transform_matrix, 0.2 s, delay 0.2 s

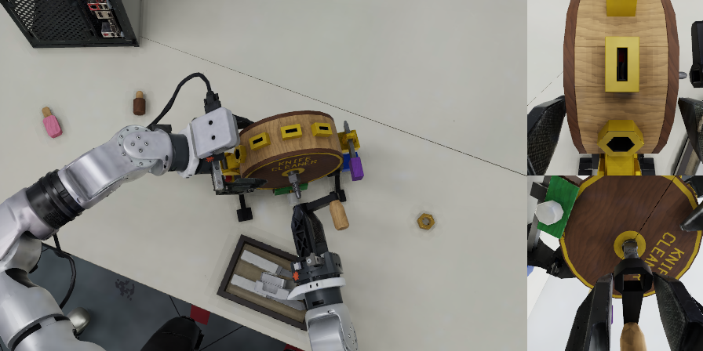R 313 -17 131, 84 54 0, -26 41 88, 26. L 361 80 164, 47 -73 -50, -84 -54 0, 81. Camera 105 -38 942, 28 11 -95, 37 -93 0
right matrix: -0.479 -0.259 0.839 0.313 0.734 0.406 0.544 -0.017 -0.481 0.877 -0.004 0.131; gripper: 0.026
left matrix: 0.269 -0.839 0.473 0.361 -0.416 -0.544 -0.728 0.080 0.869 0.000 -0.496 0.164; gripper: 0.081

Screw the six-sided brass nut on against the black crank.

right matrix: -0.479 -0.260 0.839 0.313 0.734 0.405 0.545 -0.017 -0.481 0.877 -0.003 0.131; gripper: 0.000
left matrix: 0.272 -0.837 0.475 0.369 -0.424 -0.547 -0.722 0.069 0.864 -0.005 -0.503 0.154; gripper: 0.082
